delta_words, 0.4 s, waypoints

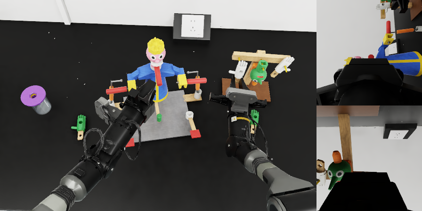R 251 690 476, 15 2 99, -99 1 15, 16. L -13 583 373, 50 0 87, 0 100 1, 30. Camera 824, 1 87 49, 100 -1 0

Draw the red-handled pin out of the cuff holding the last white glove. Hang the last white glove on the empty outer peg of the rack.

R right 1 down 1 away 5 tipaway 0 close 16 L right 0 close 1
